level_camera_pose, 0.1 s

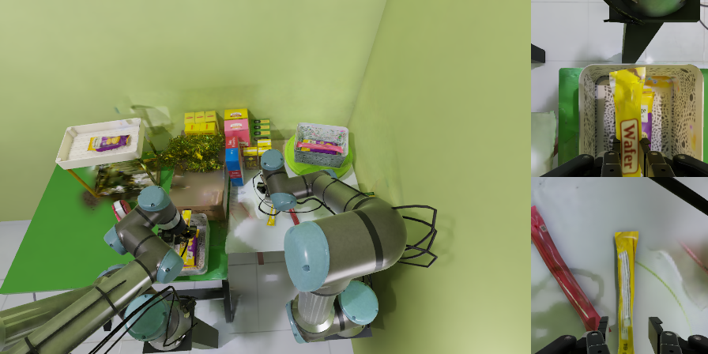R 14 1012 587, 3 99 13, -98 0 20, 44. L -324 958 379, 0 100 1, -100 0 -6, 21. Camera 1098, -2 83 56, 100 2 0
R503753397503599513402500520044 L419740345500600501400500494021

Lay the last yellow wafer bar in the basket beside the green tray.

R503759396503599513402500520044 L419743345500600500400500494021
